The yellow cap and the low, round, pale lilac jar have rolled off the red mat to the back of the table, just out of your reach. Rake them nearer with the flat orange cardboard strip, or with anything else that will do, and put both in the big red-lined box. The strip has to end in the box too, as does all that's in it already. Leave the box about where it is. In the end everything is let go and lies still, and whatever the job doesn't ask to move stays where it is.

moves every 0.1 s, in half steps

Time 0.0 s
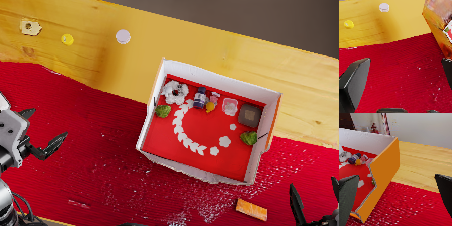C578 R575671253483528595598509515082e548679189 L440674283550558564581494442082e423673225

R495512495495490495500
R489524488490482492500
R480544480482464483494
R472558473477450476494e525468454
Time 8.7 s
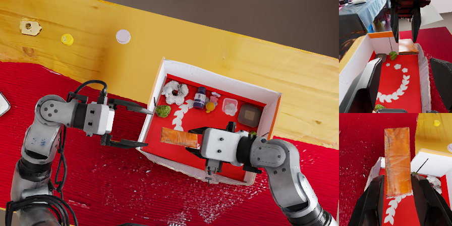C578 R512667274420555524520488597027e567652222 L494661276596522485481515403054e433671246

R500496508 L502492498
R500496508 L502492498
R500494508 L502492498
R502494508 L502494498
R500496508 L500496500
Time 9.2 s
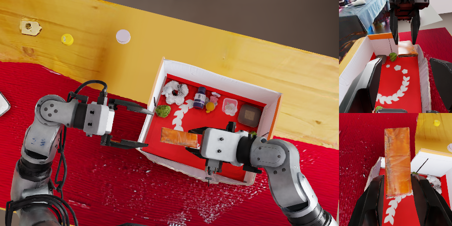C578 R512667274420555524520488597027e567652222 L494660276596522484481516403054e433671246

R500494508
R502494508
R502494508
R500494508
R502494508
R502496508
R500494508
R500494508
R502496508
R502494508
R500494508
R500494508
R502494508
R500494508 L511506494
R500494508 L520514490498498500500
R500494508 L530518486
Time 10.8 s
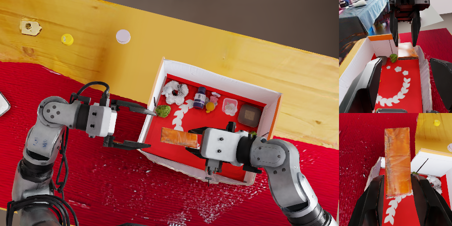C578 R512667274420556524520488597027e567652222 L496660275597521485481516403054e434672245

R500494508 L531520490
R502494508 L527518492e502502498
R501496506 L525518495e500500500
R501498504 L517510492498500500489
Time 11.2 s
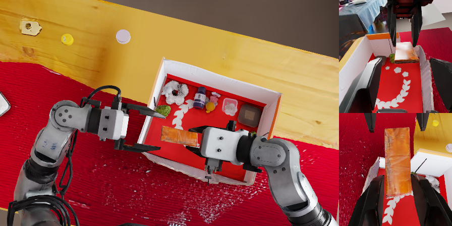C578 R512666274421556525521487597027e567652222 L500663275596522486482515403052e434673245

L511504494498500498489
L505502495498502498494
L503504495
L503504495
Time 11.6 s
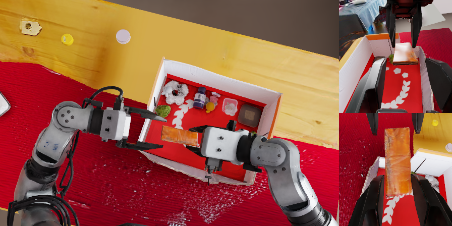C578 R512666275421556525521486597027e567652222 L501663275597522486482515403044e434673245

L503502495
L503502495498500500460
L503502495498500500460
L503502495498502500471
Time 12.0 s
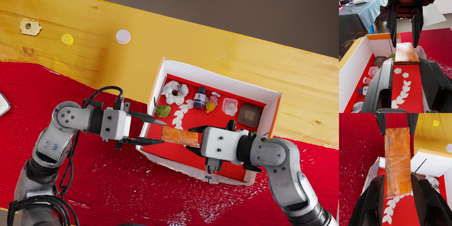C578 R512666275421556524520486597027e567652222 L501663275597522486483515403028e435673245

L503502493498502500473
L503502495500502500473
L503502495500502500473
L503502495
L503502495
L503502495
L503502495
L501502496
L501502496
L501502496
L501502496
R500498500502500502522 L501502496
R500500500502500502522 L501502496
R500500498500498502517 L501502494
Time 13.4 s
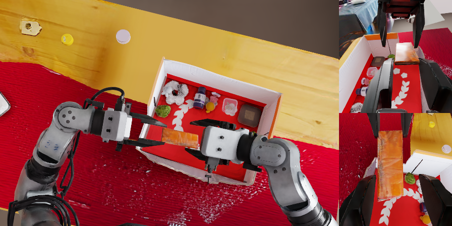C578 R512666276421555527522484596046e567652222 L501664274596522485481515403028e435673245

R499502494
R501504494
R501504494
R501504494
R518500488 L479492506
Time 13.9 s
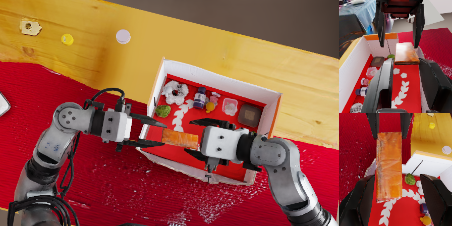C578 R512665276420554527521484596048e567652221 L501664274596522485481515403028e434673245

R534498485 L457486511498496500490
R564496473496504499500 L430492535492472502490
R585496464496510501500 L414500558488446502490
R602494449498518502500 L411508575485428505490
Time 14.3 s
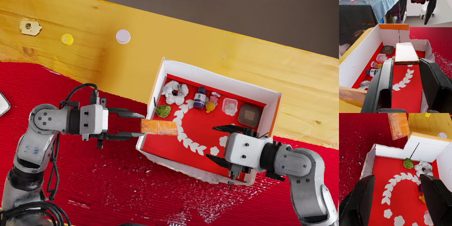C578 R526667272424556532529486595048e570650212 L489664280597524504501509400028e429672240

R606492442501522504500 L414508579487424507490
R606488440502524502500 L416514580485422507490
R601480445507524503500 L414518579483422508490
R589478457506522501500 L414524577483422508490
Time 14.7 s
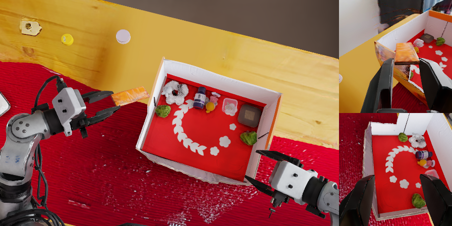C578 R546668261430556544546487588048e572647194 L474667294584530545547500412028e427672236

R578478464506518501500 L413530575481420508490
R556482474504510499500 L414538571480420510490
R540492477502508500500 L414544567480420510490
R520498486 L413554563480420512490
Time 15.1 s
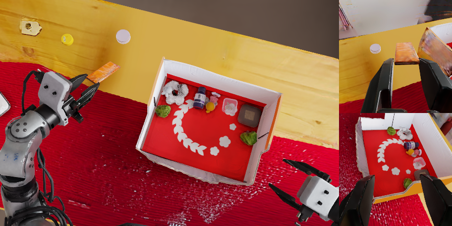C578 R556665258434554553553484583048e571646188 L460674307554540574582494444028e432675238

R508504488 L412560559480420512490
R500504490 L412568557480420512490
R500506490494496501500 L415576552478420513490
R500506490494496501500e501480496 L423570544478428513490
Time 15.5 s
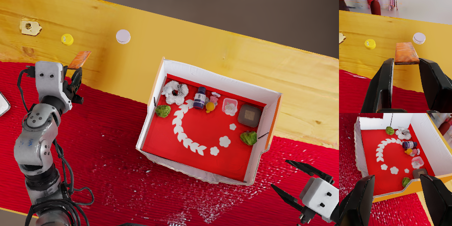C578 R556665257435554553553482583048e571646187 L447685317513551585599493489028e442679243

R500508490494498501500e501478496 L430562539480436512490
R496506491495498503500 L447544529486452511490
R494502493495498503500 L461532520492466510490
R496504491495498503500 L478512511497482507490
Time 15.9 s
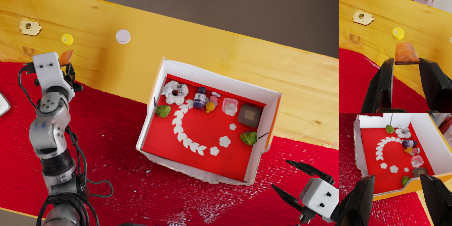C578 R557665257435554554553482583048e571644187 L438693321487558580598498517028e449679247

R498504490495498503500 L491502506499494504490
R498504490495498503500 L499494504
R498504490495498503500 L501494506
R496504491495498503500 L501492506
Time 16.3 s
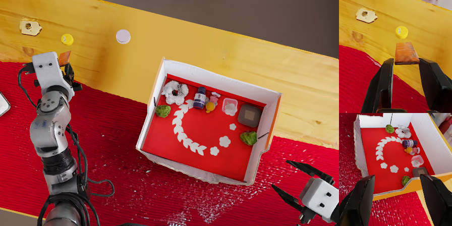C578 R557665257435554554554482583048e571644187 L438694321486559579598498519028e450679247

R496504491495498503500 L501492504
R498504490495498503500 L501490504
R498504490495498503500 L501490506
R498504490495498503500 L501490506
R498504490495498503500 L501490504
R496504491495498503500 L501492504
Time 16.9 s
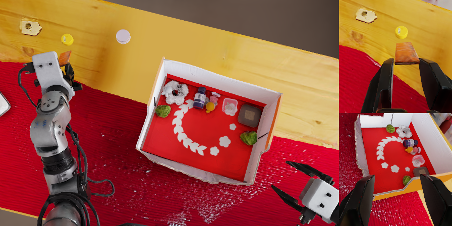C578 R556666257435554553554483583048e571644187 L438694321486559579598498519028e450679247

R496502493 L501492504
R499500496 L501492504
L501492504
L501492504
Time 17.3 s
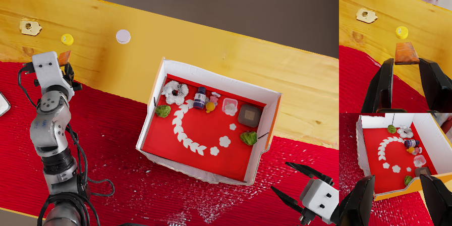C578 R556666257434554552553484583048e571644187 L437694321486559579598498519028e450679247

L501492504
L501494504
hold
hold
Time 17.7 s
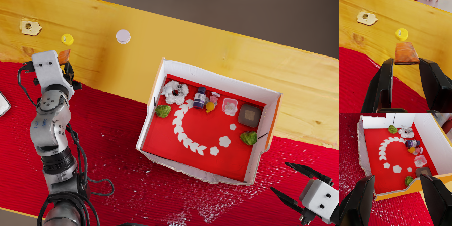C578 R556666256434555552553485584048e571644187 L438693322485558580598499519028e450678248

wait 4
L496502521
L490506543
L485512575
L482520591
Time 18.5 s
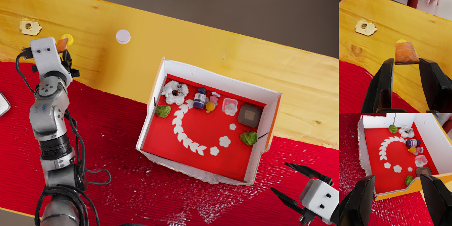C578 R556666256434555552553485584048e571644187 L436692332485557581598499519028e449673253

L483530579
L486538554
L491542528
L495540513
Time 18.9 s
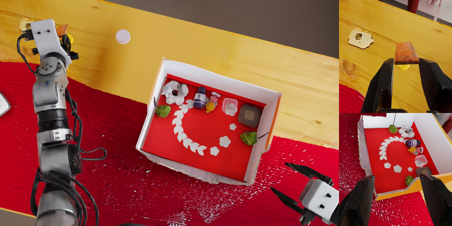C578 R556666256434555552553485584048e571644187 L434696341485558580598499519028e449663261

L499538504
L501528504
L504514497
L504506489
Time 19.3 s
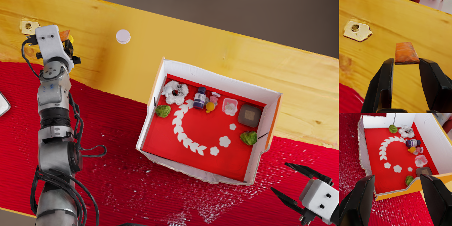C578 R556666256434555552553485584048e571644187 L433703340484559579598501519028e449662261

L508494480500500500490
L515490472497500496490
L517488464495500495490
L518488458495500495490
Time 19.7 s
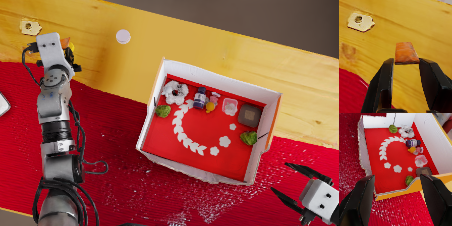C578 R556666256434555552553485584048e571644187 L434703334484561577598502519028e449670256

L519488455495500495490
L517488454495500495490
L516490456495502495490
L514492460495502495490
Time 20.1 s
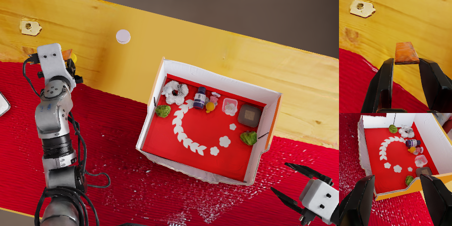C578 R556666256434555552553485584048e571644187 L436702326484565575598502519028e449676251

L512496469
L511498475
L507484484
L507466493
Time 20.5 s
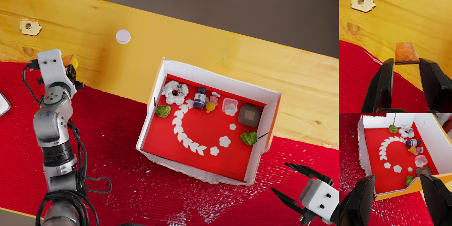C578 R556666256434555552553485584048e571644187 L437700323485566574598501519028e449678249

L510462469
L512460447
L516470429
L519480425
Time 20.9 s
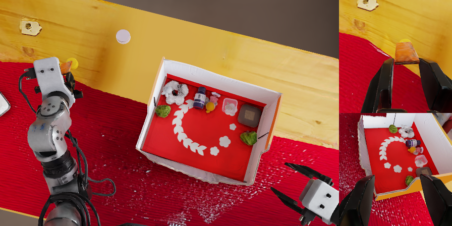C578 R556666256434555552553485584048e571644187 L438694314484566574598501520028e450679247

L514488440
L518488458
L514492479
L512496489
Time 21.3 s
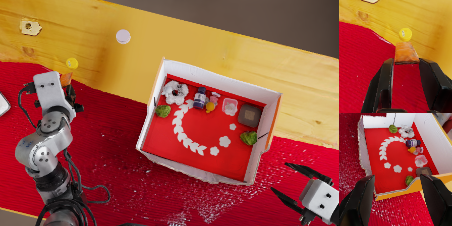C578 R556666256434555552553485584048e571644187 L440692307485565574598501519028e447681242

L505500497
L502502498
L502502498
L504504497
L502504498
L504504497
L503504495
L503504495
L504504497
L504504497
L503506495
L504506497
L504504497
L504504497
L504504497
L504504497
L504504497
L504504497
L502504498
L504504497
L502504498
L502504498
L502504498
L522504508500506498490
